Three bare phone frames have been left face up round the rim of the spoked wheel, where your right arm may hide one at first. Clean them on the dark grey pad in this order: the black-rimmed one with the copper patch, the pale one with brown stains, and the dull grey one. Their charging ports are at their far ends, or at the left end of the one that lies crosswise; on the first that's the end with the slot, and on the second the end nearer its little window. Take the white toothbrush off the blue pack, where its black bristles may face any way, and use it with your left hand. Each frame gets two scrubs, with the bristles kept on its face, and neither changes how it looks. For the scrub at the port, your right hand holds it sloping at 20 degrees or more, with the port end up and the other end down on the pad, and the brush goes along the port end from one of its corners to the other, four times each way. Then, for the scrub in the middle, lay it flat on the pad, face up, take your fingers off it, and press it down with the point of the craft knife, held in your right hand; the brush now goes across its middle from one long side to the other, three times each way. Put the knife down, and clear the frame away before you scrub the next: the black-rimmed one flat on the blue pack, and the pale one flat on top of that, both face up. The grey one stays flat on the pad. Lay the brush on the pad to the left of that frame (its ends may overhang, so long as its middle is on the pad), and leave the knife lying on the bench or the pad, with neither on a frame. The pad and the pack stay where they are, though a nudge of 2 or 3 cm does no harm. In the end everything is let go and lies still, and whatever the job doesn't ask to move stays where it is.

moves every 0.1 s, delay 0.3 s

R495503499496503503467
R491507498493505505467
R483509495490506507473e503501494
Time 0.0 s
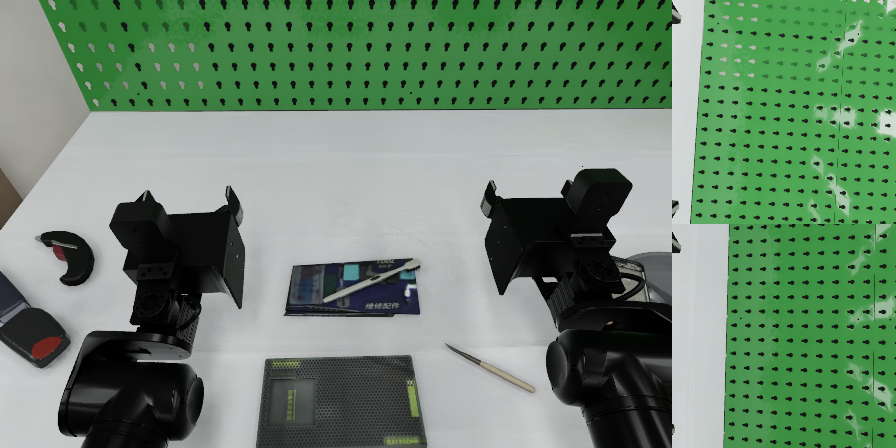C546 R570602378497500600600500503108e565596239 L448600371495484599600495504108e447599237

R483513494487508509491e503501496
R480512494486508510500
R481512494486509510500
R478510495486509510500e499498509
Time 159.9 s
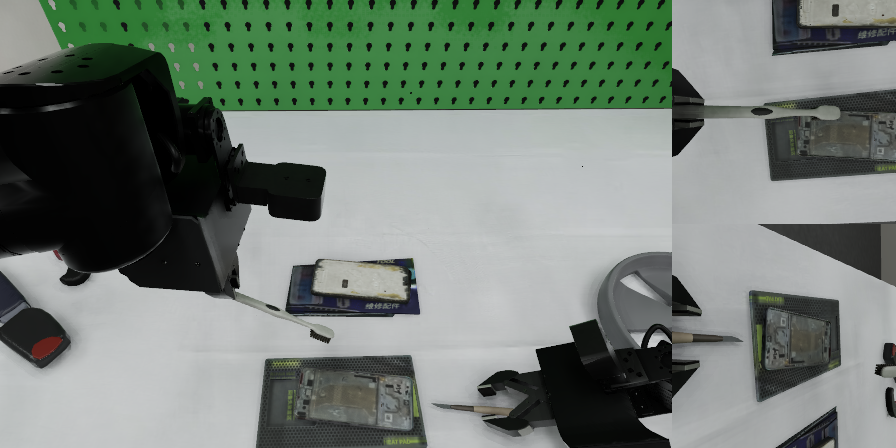C546 R549645308417555506508501600033e620569240 L469604325503600496491496400010e404544277

R499500501500500500492
R499500501500500500492
R499500501500500500492
hold
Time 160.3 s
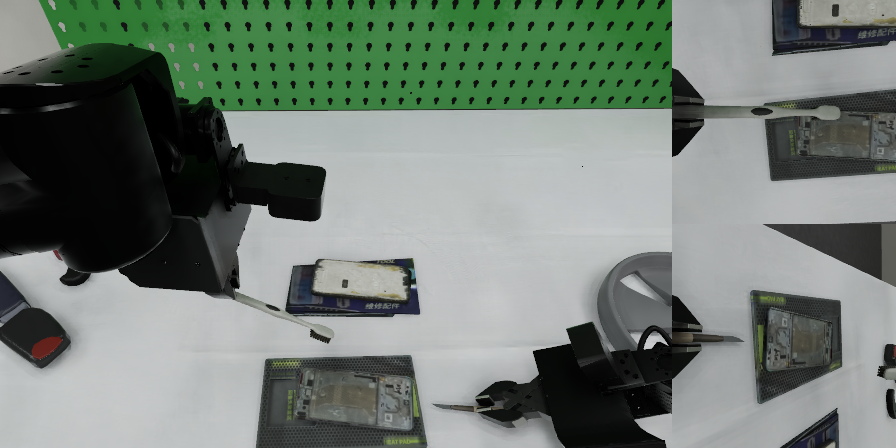C546 R549646308417555506507501600009e620570240 L469604325503600496491496400010e404544277

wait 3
R496487500500500497492 L502510499500500496500
R492474500500500494492 L503520497500499492500
R487472502500499489492 L503531493499498488500
R485480504499500484492 L503537492499497486500
R487486503500500489492 L501528493498498490500
R485487503501500489492 L501528493498498490500
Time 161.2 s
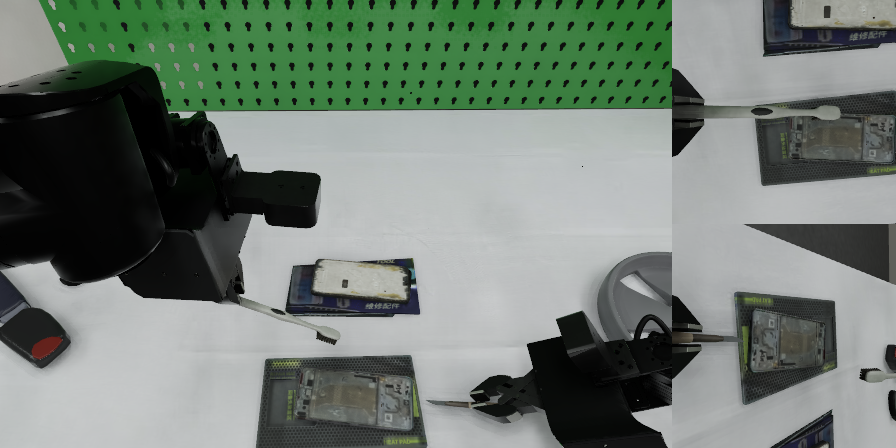C546 R546641308420560505507501600009e622566240 L470608325511599497491498400010e402548274

R486492503500500486492 L503528496500498488500
R482488503501499489492 L500528494499497490500
R484489505501499491492 L500524494498498492500
R487492504500500492492 L501520495499499493500
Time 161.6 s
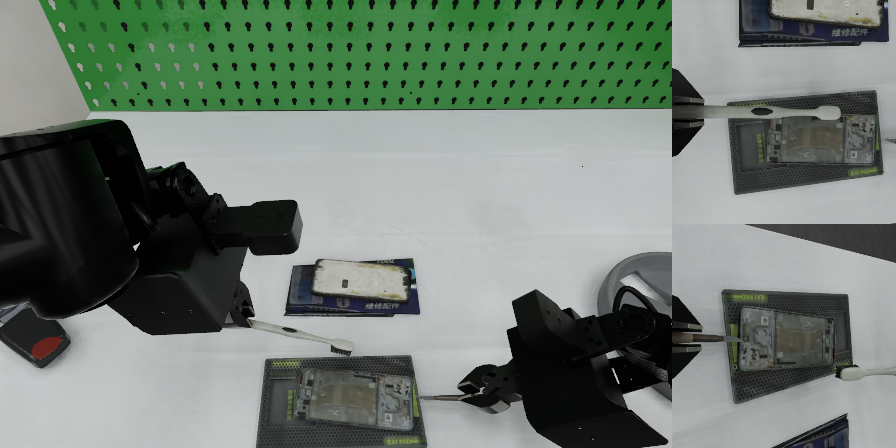C546 R541637308434575504509502600009e624562243 L472619323527596498493500400010e399556266

R487492503500500494492 L499517497499498494500
R489494503501499495492 L499514497499499495500
R492496502501499496492 L499510498500499497500
R494498502500500497492 L500508498500499498500
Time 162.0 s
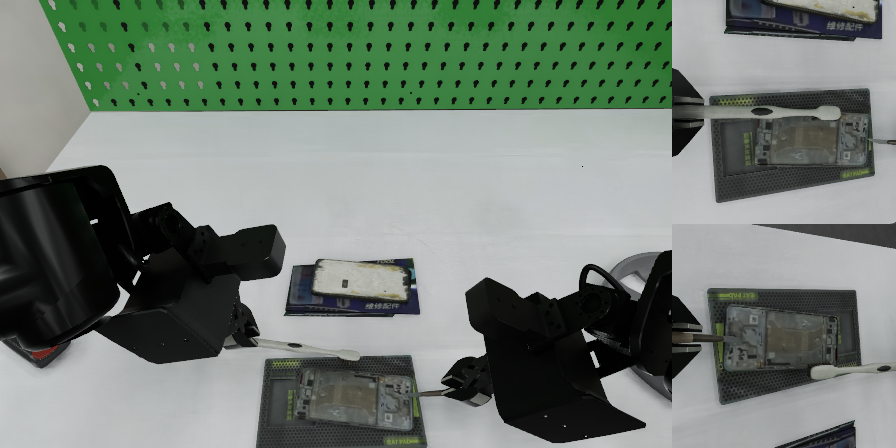C546 R536634309444583504509501600009e622563248 L473628321538592498495500400010e397561261

R494500501500500497492 L501508498500499497500
R494501501500500497492 L500509499499499497500
R493501501500500497492 L499509498499499497500
R494501501500500497492 L500508499500500497500
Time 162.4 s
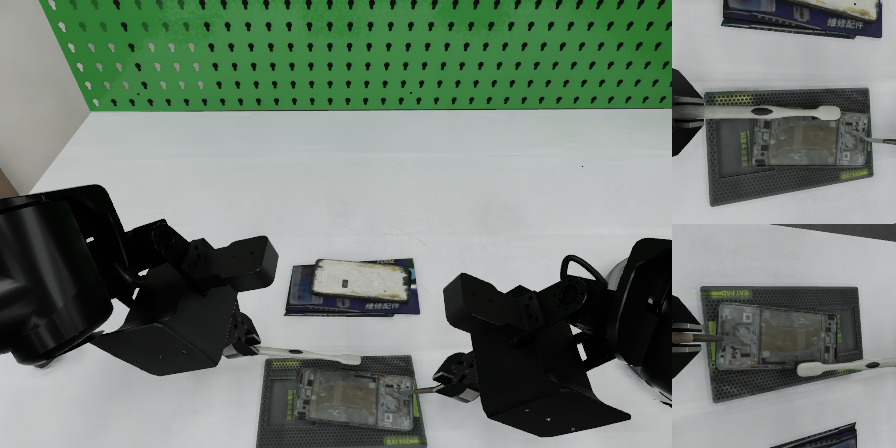C546 R533634310450586504509501600009e619564251 L473631321543590499496501400010e397562259

R495500500 L501506499
R497499501 L499503499
L500501500
hold
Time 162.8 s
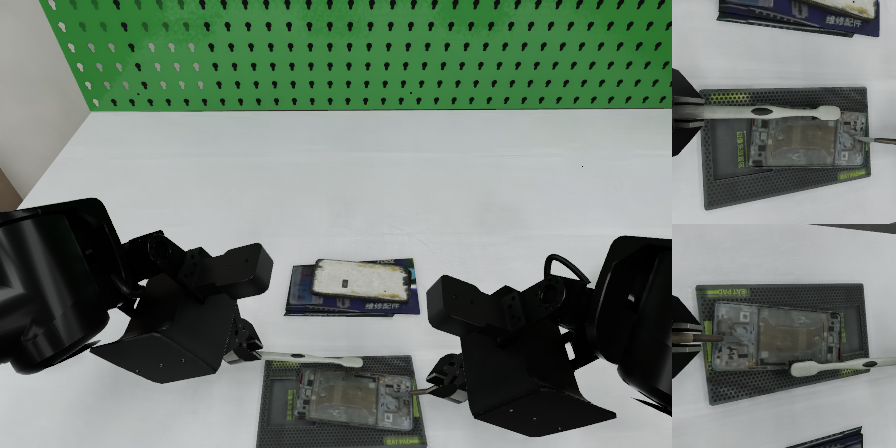C546 R531635310453588504509501600009e617566254 L473634320546589499496500400010e397564257

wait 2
R502503498 L502505499
R503505496 L504509499
R503505496 L503507499
R502504497 L503507499499500501500
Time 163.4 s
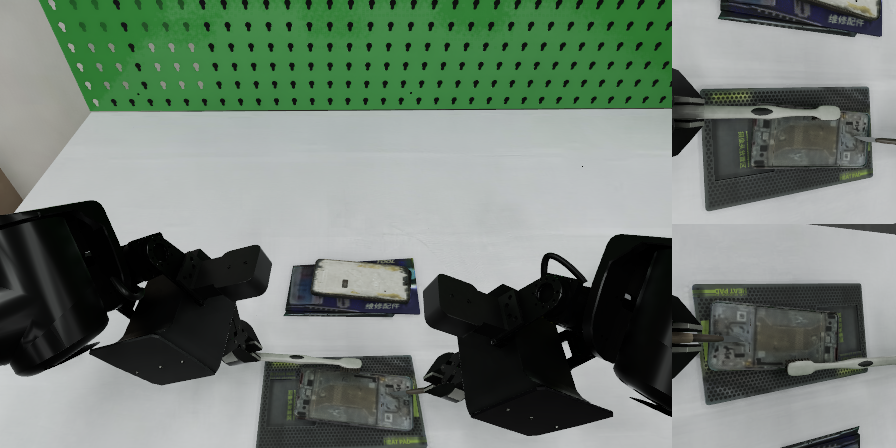C546 R531634310453588504509500600009e616566254 L473634320546589499496500400010e397564257

R501503499 L503507499
R501504500 L503508499
R501504500 L501507500
R500503500 L500508499
